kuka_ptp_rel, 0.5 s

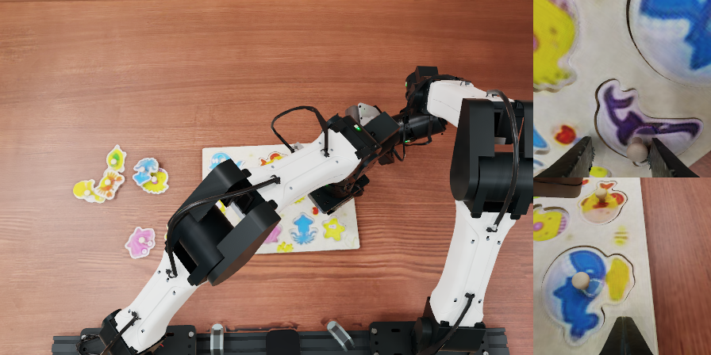R joints -3 132 81 -50 -55 -98, 372 -133 21, -6 83 -56, 100 2 -8, 0. L joints -53 134 104 -62 3 -86, 263 -101 23, -6 -1 -100, 56 -83 -3, 35. Camera 12 19 880, 33 0 -94, -2 -100 -1

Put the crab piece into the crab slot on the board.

L: PTP_REL {A1 2.79, A2 -11.68, A3 -8.49, A4 2.65, A5 -0.77, A6 10.46}
L: GRIP(35.7)
